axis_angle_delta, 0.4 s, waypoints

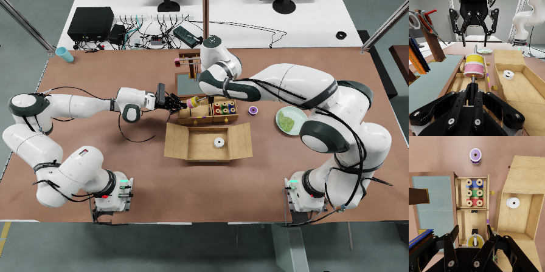R 444 -11 202, 0 1 -100, -100 -7 0, 76. L 432 134 129, 7 -90 -42, -100 -7 0, 18. Camera -110 8 1027, 37 1 -93, 0 -100 -1

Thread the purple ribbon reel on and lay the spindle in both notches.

right position: 0.1 -7.5 -2.9; rotation: -1.00 -0.10 0.00 14.3; gripper: 7.6
left gripper: 0.0
